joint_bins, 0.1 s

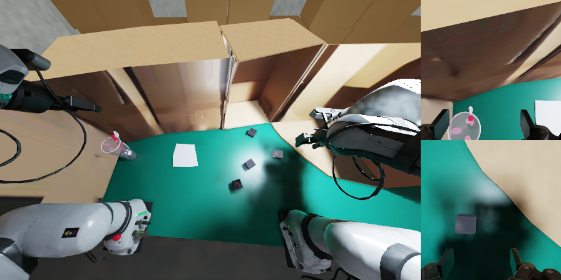R joints -4 -32 2 -165 2 136 2, 343 -421 178, 7 -1 -100, -9 -100 0, 74. L joints 3 -64 8 -160 3 123 6, 347 460 392, 48 -1 -88, 0 -100 1, 89. Camera 84 3 708, 45 5 -89, 6 -100 -2

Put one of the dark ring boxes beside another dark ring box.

130 146 131 134 129 132 134 212 128 128 128 128 128 128 128 255
